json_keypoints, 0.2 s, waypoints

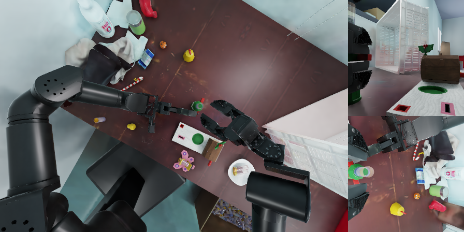R 497 137 217, -13 70 -70, 98 19 1, 40. L 459 145 81, 64 -77 2, 1 -2 -100, 12. Camera 406 224 778, -4 -4 -100, 77 -63 0
{"right": {"points": [512.8, 53.3, 301.5, 467.6, 131.2, 216.7, 527.0, 142.7, 217.1]}, "left": {"points": [382.3, 236.7, 78.4, 459.5, 144.5, 64.8, 459.1, 145.0, 96.9]}}

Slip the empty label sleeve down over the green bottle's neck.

{"right": {"points": [512.7, 53.9, 306.7, 467.0, 131.7, 221.9, 526.5, 143.5, 222.4]}, "left": {"points": [382.0, 236.6, 78.4, 459.2, 144.4, 70.7, 459.0, 144.8, 91.0]}}
